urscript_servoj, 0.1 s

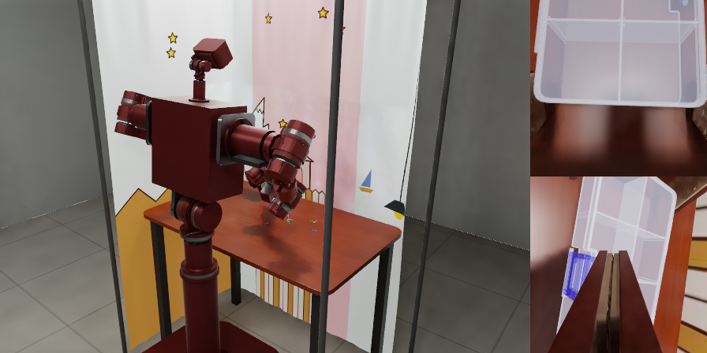R joints 145 -116 13 45 11 -56 159, 522 87 46, 58 30 -75, 77 8 63, 0. L joints 17 102 -65 -19 -50 77 81, 561 153 23, -3 -53 -85, -100 9 -3, 64. Camera -1024 -1142 861, 72 60 -34, 64 -77 0
servoj([2.5340, -2.0183, 0.2345, 0.7922, 0.1911, -0.9754, 2.7739]) # right
rq_move(255) # right
servoj([0.3047, 1.7728, -1.1343, -0.3362, -0.8737, 1.3525, 1.4165]) # left
rq_move(33) # left

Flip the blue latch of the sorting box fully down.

servoj([2.5386, -2.0198, 0.2279, 0.7715, 0.2043, -0.9562, 2.7764]) # right
servoj([0.3031, 1.7735, -1.1325, -0.3222, -0.8781, 1.3443, 1.4263]) # left
rq_move(77) # left
